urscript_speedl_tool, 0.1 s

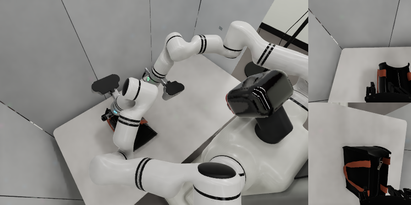R -73 614 387, -42 90 -10, -68 -39 -62, 56. L -200 610 324, -48 85 23, 70 21 68, 38. Camera 866, -1 84 54, 100 1 0

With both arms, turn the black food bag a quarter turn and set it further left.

speedl(in_tool([0.004, 0.000, 0.000, 0.00, 0.00, 0.00]), a=5) # right
rq_move(22) # right
speedl(in_tool([0.000, 0.000, 0.000, 0.00, 0.00, 0.00]), a=5) # left
rq_move(93) # left
